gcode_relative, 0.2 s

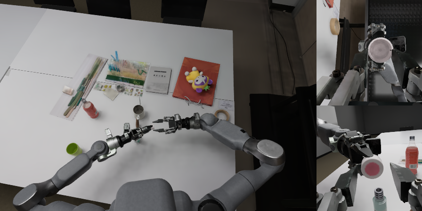R 437 -41 243, 1 100 0, 100 -1 0, 47. L 431 -20 243, 34 -94 -1, 0 -1 100, 30. Camera 47 -42 1238, 46 -3 -89, -9 -100 -2

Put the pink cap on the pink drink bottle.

T1 G91 G1 X-0.1 Y1.5 Z-0.1 A0.0 B0.0 C0.6 S23.9
T2 G91 G1 X0.0 Y0.0 Z0.0 A0.0 B0.0 C0.0 S18.5
